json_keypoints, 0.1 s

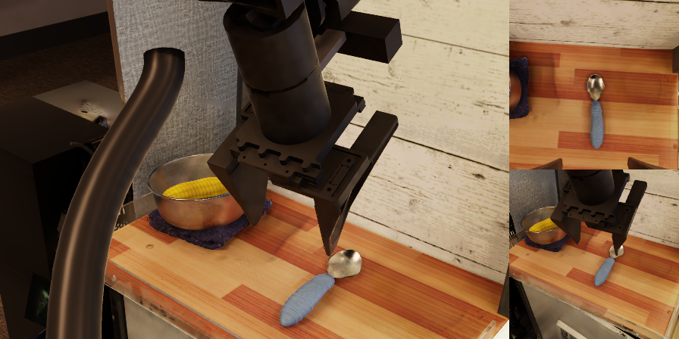R 330 3 97, 43 4 -90, 8 -100 -1, 74. Camera -67 -306 408, 67 59 -45, 66 -75 0
{"arm": {"points": [278.8, -2.2, 205.8, 326.3, 49.6, 97.7, 333.8, -44.1, 97.0]}}

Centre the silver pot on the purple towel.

{"arm": {"points": [279.3, -2.7, 224.0, 332.6, 49.4, 118.9, 340.1, -44.3, 118.3]}}
